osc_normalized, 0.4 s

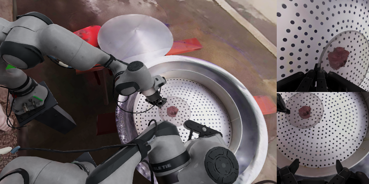R 437 -524 246, 23 10 -97, 42 -91 0, 89. L 548 -283 97, 22 -38 -90, 46 -77 44, 3. Camera 227 -464 902, 31 37 -88, 77 -64 0

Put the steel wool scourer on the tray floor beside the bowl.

[-0.005, 0.009, -0.002, 0.006, -0.004, -0.001, -0.99, -0.002, -0.001, -0.005, -0.007, -0.002, -0.007, 0.10]
